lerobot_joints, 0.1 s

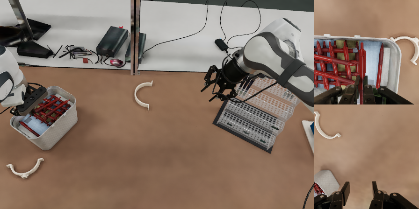R joints 6 1 6 -107 30 107 52, 531 -279 391, -7 46 -89, -75 -61 -26, 44. L joints 6 5 -19 -124 5 129 106, 545 417 215, 2 2 -100, -86 52 0, 9. Camera -10 -6 1097, 57 -9 -82, -3 -100 9
{"right_j1.pos": 6.3, "right_j2.pos": 0.7, "right_j3.pos": 6.3, "right_j4.pos": -107.0, "right_j5.pos": 30.1, "right_j6.pos": 107.3, "right_j7.pos": 51.7, "right_grip.pos": 50, "left_j1.pos": 5.7, "left_j2.pos": 5.1, "left_j3.pos": -18.8, "left_j4.pos": -123.8, "left_j5.pos": 5.1, "left_j6.pos": 129.2, "left_j7.pos": 106.5, "left_grip.pos": 10}

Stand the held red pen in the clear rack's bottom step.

{"right_j1.pos": 7.2, "right_j2.pos": -1.5, "right_j3.pos": 7.3, "right_j4.pos": -111.5, "right_j5.pos": 34.5, "right_j6.pos": 111.9, "right_j7.pos": 56.0, "right_grip.pos": 50, "left_j1.pos": 4.4, "left_j2.pos": 2.8, "left_j3.pos": -20.8, "left_j4.pos": -123.6, "left_j5.pos": -2.9, "left_j6.pos": 127.5, "left_j7.pos": 105.1, "left_grip.pos": 0}
